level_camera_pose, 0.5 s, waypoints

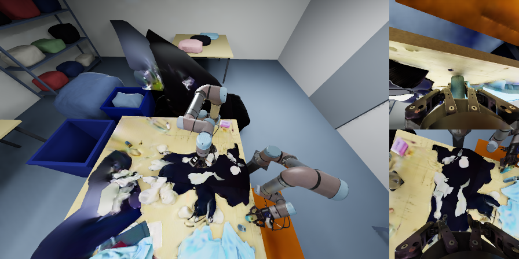R 47 786 275, 0 100 0, 25 0 -97, 60. L 426 1116 -72, -83 52 -22, 26 0 -97, 38. Camera 1152, 0 82 57, 100 0 0
R512696319500600500525500403060 L607779232417552478526500403038

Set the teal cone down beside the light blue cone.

L607780232417552478526500403000
